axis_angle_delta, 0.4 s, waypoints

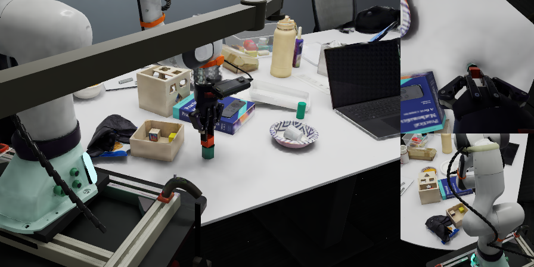R 423 -171 71, -11 -7 -99, -95 31 9, 28. Camera -514 -541 666, 80 33 -50, 39 -92 0

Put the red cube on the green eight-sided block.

position: 0.1 -0.2 0.4; rotation: -0.35 -0.56 0.75 0.9; gripper: 0.0
